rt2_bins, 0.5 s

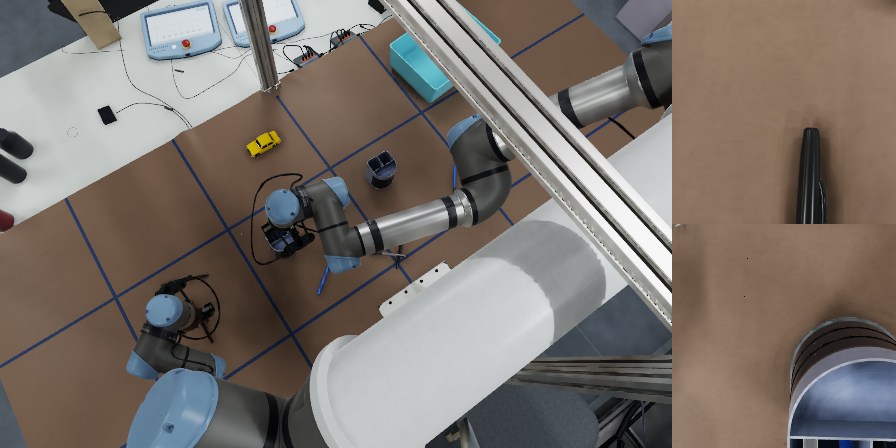R 471 235 147, 23 -3 -97, 4 100 -2, 10. L 389 602 20, 0 0 -100, -2 -100 0, 32. Camera 61 329 1361, 25 -17 -95, -56 -83 0

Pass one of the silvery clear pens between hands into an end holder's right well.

0 128 128 128 128 128 127 182 128 128 128 128 128 128 221
